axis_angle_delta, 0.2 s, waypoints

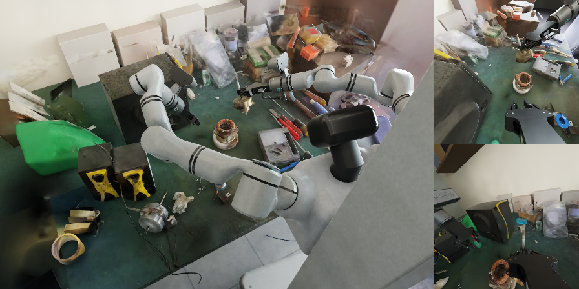R 532 51 186, 57 66 -49, 64 -73 -23, 6. L 463 255 163, 21 -45 -87, -90 -43 0, 27. Camera -313 430 1015, 59 -20 -78, -32 -95 0

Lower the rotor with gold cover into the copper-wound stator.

right position: -1.7 2.1 2.4; rotation: 0.38 -0.72 0.58 9.6; gripper: 0.0
left position: 0.0 0.0 0.0; gripper: 2.8
